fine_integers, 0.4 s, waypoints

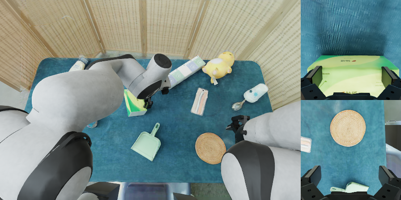R 333 -251 321, 1 0 -100, -100 0 -1, 85. L 545 78 72, -8 23 -97, -93 -36 -1, 85. Camera 237 3 855, 36 4 -93, 14 -99 1
33278,-25121,32094,-22093,22161,-131,8495,54494,7755,7235,-24597,16777,3011,8493

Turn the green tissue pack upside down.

33277,-25121,32092,-22094,22161,-131,8494,55547,4951,4967,-24705,16590,3293,8492
